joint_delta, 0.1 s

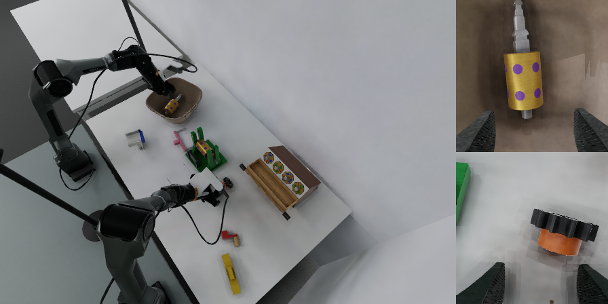R joints 41 113 -45 75 -30 -47, 368 -115 17, 73 0 -69, 5 -100 6, 52. L joints 0 106 -85 -1 59 -23, 415 302 123, 21 5 -98, 40 -91 4, 56. Camera 187 -437 902, 30 41 -86, 80 -60 -1

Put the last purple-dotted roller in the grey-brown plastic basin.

R523397566457480430508 L442487485481522600499
